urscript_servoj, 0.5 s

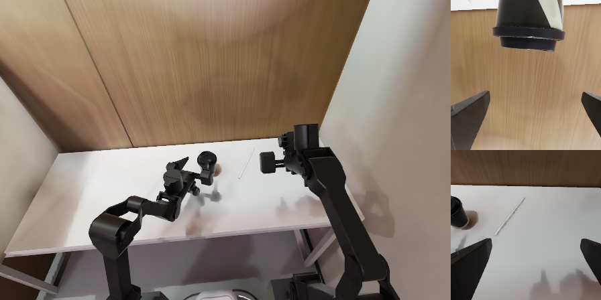R joints 0 70 74 -45 0 -1, 351 -248 282, 76 1 -65, 2 -100 1, 86. L joints -22 113 48 62 1 177, 481 50 149, 92 -40 -6, 40 92 -6, 86. Camera -100 -25 800, 70 -5 -72, -8 -100 -1
servoj([0.0056, 1.2219, 1.2923, -0.7836, 0.0031, -0.0124]) # right
rq_move(0) # right
servoj([-0.3915, 1.9706, 0.8379, 1.0753, 0.0244, 3.0813]) # left
rq_move(0) # left

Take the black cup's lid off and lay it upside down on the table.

servoj([-0.4015, 1.9852, 0.8322, 1.1064, 0.0182, 3.1372]) # left
